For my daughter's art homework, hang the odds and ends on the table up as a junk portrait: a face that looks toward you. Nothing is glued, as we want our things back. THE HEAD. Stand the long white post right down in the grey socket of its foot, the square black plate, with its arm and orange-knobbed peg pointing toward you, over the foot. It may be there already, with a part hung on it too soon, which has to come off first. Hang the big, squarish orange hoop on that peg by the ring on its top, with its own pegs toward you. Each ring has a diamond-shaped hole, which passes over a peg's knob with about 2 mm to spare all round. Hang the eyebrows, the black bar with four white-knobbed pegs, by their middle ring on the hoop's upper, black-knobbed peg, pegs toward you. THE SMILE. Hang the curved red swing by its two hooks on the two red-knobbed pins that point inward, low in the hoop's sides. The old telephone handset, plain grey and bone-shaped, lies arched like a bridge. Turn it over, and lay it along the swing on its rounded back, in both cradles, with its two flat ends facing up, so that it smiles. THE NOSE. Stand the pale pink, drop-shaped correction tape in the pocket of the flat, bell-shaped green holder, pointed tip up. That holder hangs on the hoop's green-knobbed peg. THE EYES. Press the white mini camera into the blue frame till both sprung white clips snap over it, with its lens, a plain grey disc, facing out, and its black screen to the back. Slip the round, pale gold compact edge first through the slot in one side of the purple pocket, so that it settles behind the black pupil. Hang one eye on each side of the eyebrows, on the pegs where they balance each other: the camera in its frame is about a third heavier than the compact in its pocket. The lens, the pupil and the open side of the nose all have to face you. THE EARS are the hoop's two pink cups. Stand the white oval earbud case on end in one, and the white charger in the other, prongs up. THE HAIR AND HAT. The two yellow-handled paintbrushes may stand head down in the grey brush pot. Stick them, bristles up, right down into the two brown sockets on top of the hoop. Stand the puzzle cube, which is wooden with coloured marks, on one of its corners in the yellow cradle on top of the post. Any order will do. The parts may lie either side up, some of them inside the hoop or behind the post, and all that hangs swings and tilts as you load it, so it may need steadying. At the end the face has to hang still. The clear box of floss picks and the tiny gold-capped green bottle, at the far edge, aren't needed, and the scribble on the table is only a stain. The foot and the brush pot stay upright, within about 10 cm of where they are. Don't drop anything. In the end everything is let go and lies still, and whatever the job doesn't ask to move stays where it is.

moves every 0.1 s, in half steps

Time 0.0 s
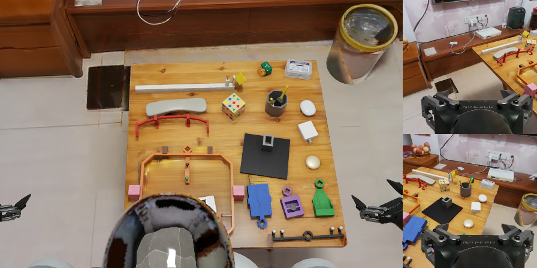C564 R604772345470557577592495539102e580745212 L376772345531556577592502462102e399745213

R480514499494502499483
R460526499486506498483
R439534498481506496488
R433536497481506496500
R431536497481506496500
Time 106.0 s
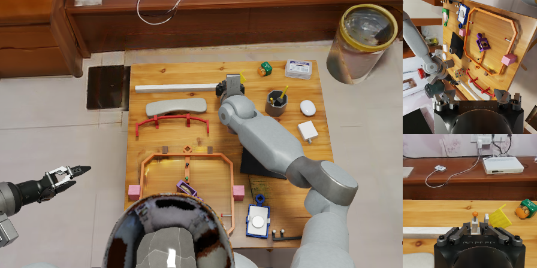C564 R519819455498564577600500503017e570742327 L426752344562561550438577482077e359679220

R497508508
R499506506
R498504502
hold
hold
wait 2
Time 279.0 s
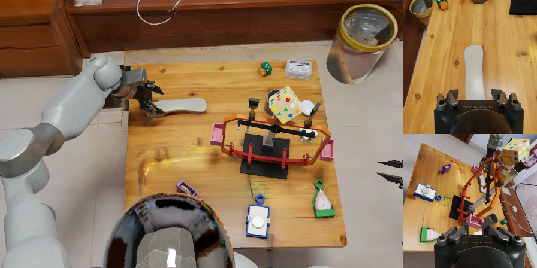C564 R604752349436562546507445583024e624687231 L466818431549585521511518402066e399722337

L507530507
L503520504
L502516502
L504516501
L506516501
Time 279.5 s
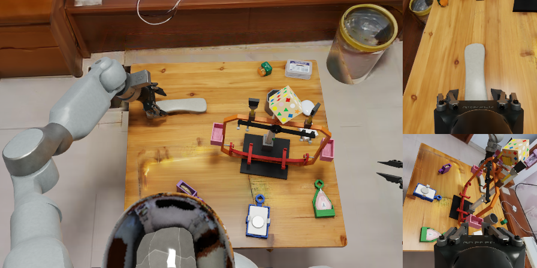C564 R604752349436562546507445583024e624687231 L468821432548585521512518402066e403724338

L502516502
L500514502
L504514499
L504514501
L502512500
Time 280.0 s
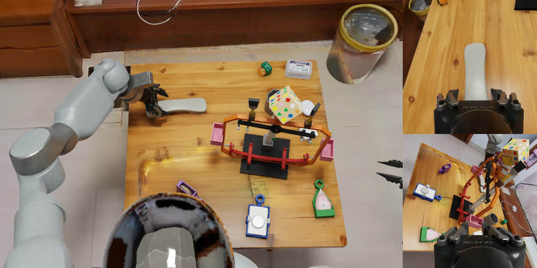C564 R604752349436562546507445583024e624687231 L469824433549585521512518402066e406725338

L500508500
L498506500
L500504498
hold
hold
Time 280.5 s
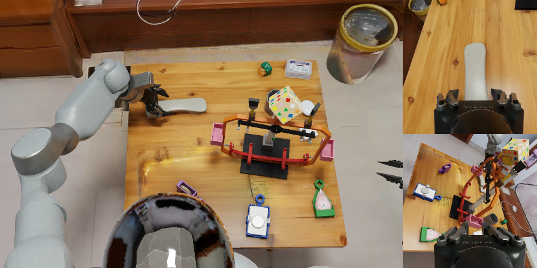C564 R604752349436562546507445583024e624687231 L470825433549585521512518402066e407725339

L496504499
L496504499
hold
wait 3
L500500500500498500460
L500500500500498500460
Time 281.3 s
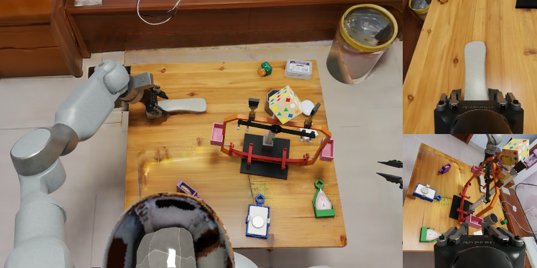C564 R604752349436562546507445583024e624687231 L469825433548585521513518402051e406725338

L502500500500500500460
L502500500500500500460
L502498500500500500460
L502498500500500500460
hold
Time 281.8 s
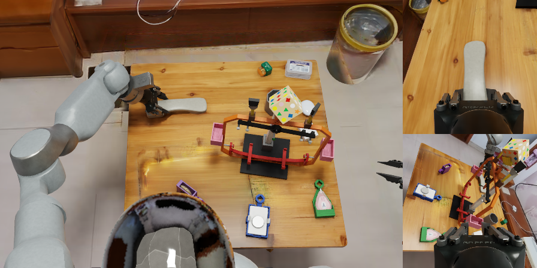C564 R604752349436562546507445583024e624687231 L469825433548585521513517402046e405725338

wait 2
R475504497498500500507 L500478502
R451508494496502499507 L500458502
R428512489494500499505 L503452494506502499490
R422512486494498501500 L508456481512504498490
R420514486494496501500 L508462471514506498490
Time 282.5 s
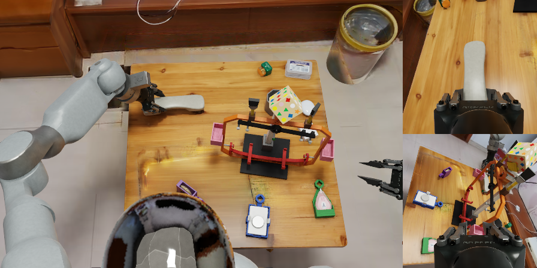C564 R592753348437563545509448585031e623687228 L467818431547585526512522403046e396723334

R450510490 L513476478508504499490
R450508490496498499500 L514480472512504498490
R438512490494500499500 L507480459520504499490
R419512484492498501500 L501482443522506501490
R446510487494498499500 L515482460514506498490
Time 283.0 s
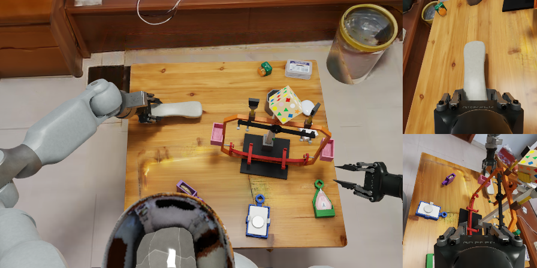C564 R578756346438566542509452587031e622687227 L466814422547581536510536407046e382723324

R446510489496498499500 L517478461514506498490e467512460
R434512490494500499500 L505476459522504499490e457512447
R419514484492498501500e508478515 L501480445522506499490
R442510487496496501500e506480515 L511484460514506500490
R444510485494496499500 L509482462516504500490
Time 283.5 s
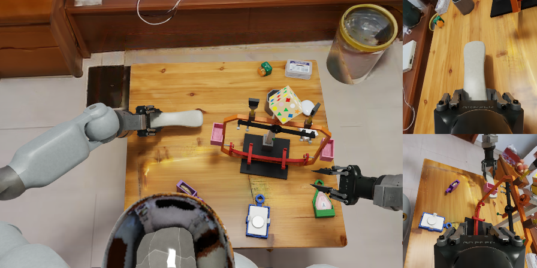C564 R564758345438568540509455589031e623684229 L466810413547574547506551414046e372724313

R434512488494498499500 L502480455522504501490
R418512487494496501500 L500484441520506501490
R444510487494498501500 L511486460514506498490
R444508487494498499500 L507486463514504500490e481504464
R434512488494498499500 L500482456520504501490
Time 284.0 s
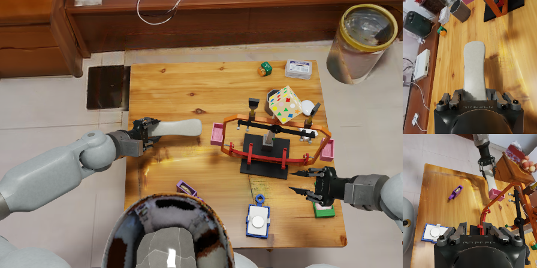C564 R552760344439570538510459591031e625684233 L465807404548567557503563423046e366724304

R417512483494496501500e516488548 L501480445522504499490
R444510485494496501500e511488535 L505484463514504500490
R443510483494496499500 L505488461514504500490
R434512488494500499500 L501480458522504501490
R417510481492496501500 L496488442520504501490
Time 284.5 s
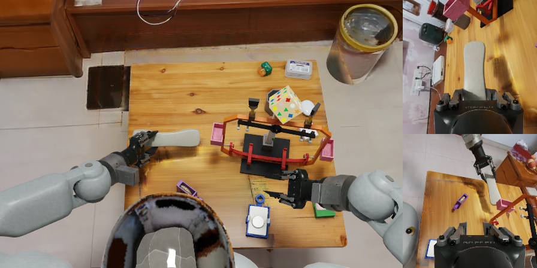C564 R534763342440572534510464593031e629683245 L464802391549555568500578437046e359721294

R443508483494496501500 L505490459512504500490
R444508487496496501500 L503488463514504500490
R434512486494498501500 L499480458522504501490
R419512480492496501500 L497488444520504501490e486498457
R443508483494498501500 L501492462512502500490e494504469
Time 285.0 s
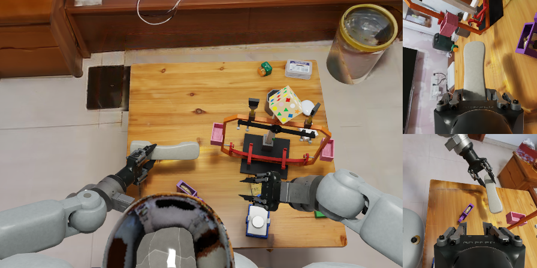C564 R521766340440573531510468594031e631686260 L463799381550545574497586450046e356720286

R443508483496496501500 L498486468514502500490
R433512484494498499500 L497476462522504501490
R421512480492496499500 L497486444522504501490
R447506483494496501500 L499494462512502500490
R448506485496496501500e488530560 L497492464514502500490
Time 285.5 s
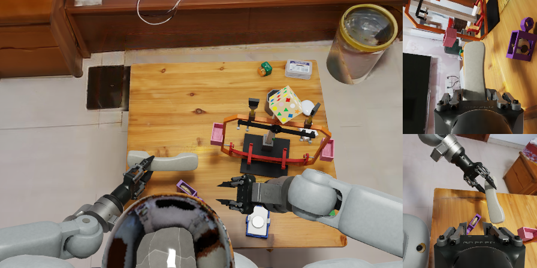C564 R506768338439575527509473596031e630689278 L462797371551534579495593463046e355719281

R436510488494500499500e481540583 L496478456524504501490
R421510480492498501500 L494492442521504503490
R423510482494496501500 L491490445523504503490e497508464
R425510484494496501500 L492484442527504503490e501512460
R434510488494498501500 L489488449523502503490
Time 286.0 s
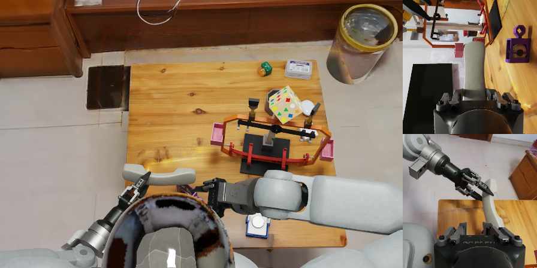C564 R488771335440576523510479597031e621697304 L461790357554515583492599488046e354720273

R440512492 L493486448522502501490
R442510491496498499500 L495484446524504501490
R448510489494498499500e444484580 L497492448521504503490
R469504498e462478551 L497498474510500503490e505510473
R479504497 L499498478508500501490e504510469
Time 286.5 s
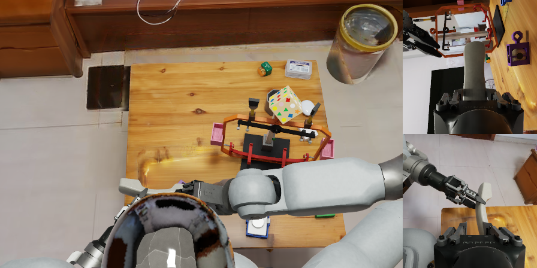C564 R477773334440577521510482598031e609693323 L460787345556502583490599505046e354722268

R479504497 L497490478512502500490
R479504493e470480534 L495494478512502500490
R483504494498498500500e472468532 L496494484510500501490
R490502499 L498496486508500501490e505508473
R490502499 L500496488506502501490e504506469
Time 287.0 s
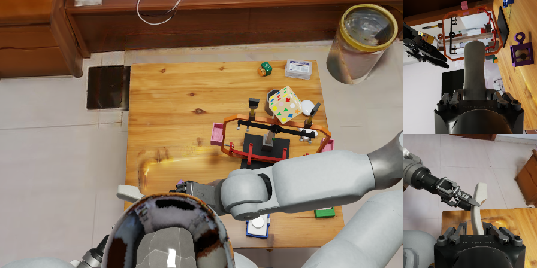C564 R473773333440577520510482598031e604689329 L459785340557495582489598514046e355723263

R489502495e475470523 L497498492
R489502495498500498500e471458526 L499496492504500499490
R494502499 L501494492506500499490
R492500499 L499496492506500501490
R494502497e480464515 L499496494e504506471
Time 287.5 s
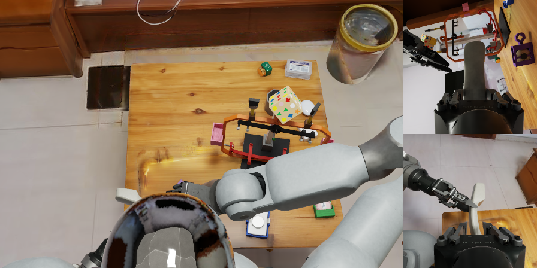C564 R471774333440578519510484598031e600684333 L459785338558493581489598517046e356724261

R496500499e481464513 L500498498e505506473
L499500504
L501498504
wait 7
R496508501492496503500
R490514503486494504500
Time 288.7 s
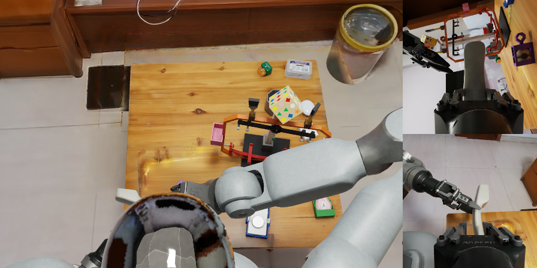C564 R469775331439578514507488599031e597680335 L459784338558492581489598517046e356724258

R488522518488498504500e479480513
R484524516488498504500e472480520
R491522511492496501500
R491516511
R489516506
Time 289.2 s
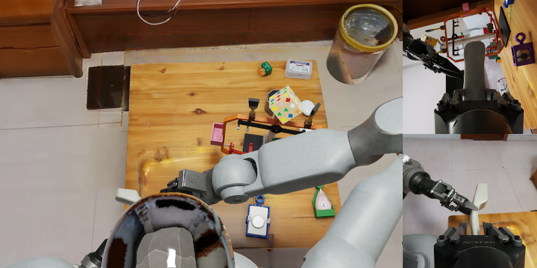C564 R466779334437578507505495600031e593678337 L459784338558492581489598517046e356724258

R488514500e476498515
R492512499e477492513
R494510503
R494510503
R492510503
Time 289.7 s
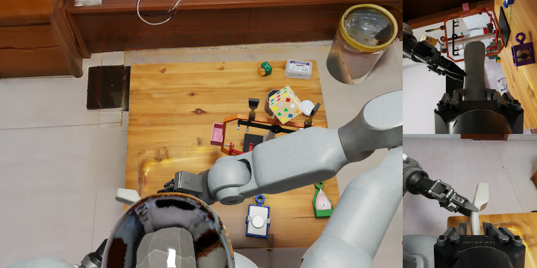C564 R464782334437577507505495600031e589678340 L459784338558492581489598518046e356724258

R492510499
R496506501
hold
Re492492503
Re492492503
